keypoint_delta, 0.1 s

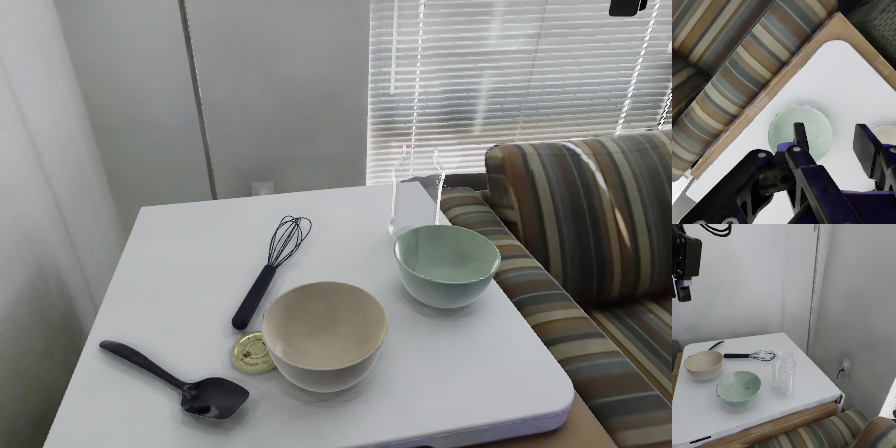R 262 41 453, 6 100 -1, -63 3 -78, 40. Camera 447, -1 51 86, 100 2 0

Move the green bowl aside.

R476542501503497513499502505
